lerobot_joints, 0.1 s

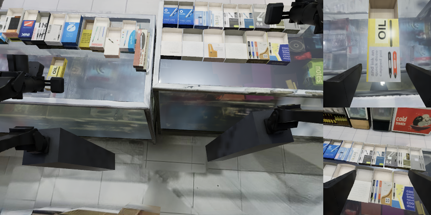R joints 1 71 73 -45 0 1, 353 -469 256, 73 1 -68, 0 -100 -1, 86. L joints -6 67 31 -27 2 3, 256 443 36, 45 -8 -89, -16 -99 1, 72. Camera -159 -5 833, 32 -2 -95, -8 -100 -1
{"right_j1.pos": 1.3, "right_j2.pos": 70.7, "right_j3.pos": 72.7, "right_j4.pos": -44.6, "right_j5.pos": 0.4, "right_j6.pos": 1.1, "right_grip.pos": 100, "left_j1.pos": -6.1, "left_j2.pos": 66.6, "left_j3.pos": 30.7, "left_j4.pos": -26.8, "left_j5.pos": 1.6, "left_j6.pos": 2.5, "left_grip.pos": 84}

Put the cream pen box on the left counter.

{"right_j1.pos": 1.3, "right_j2.pos": 70.7, "right_j3.pos": 72.7, "right_j4.pos": -44.6, "right_j5.pos": 0.4, "right_j6.pos": 1.1, "right_grip.pos": 100, "left_j1.pos": -8.4, "left_j2.pos": 63.1, "left_j3.pos": 37.9, "left_j4.pos": -37.2, "left_j5.pos": 0.5, "left_j6.pos": 0.5, "left_grip.pos": 84}
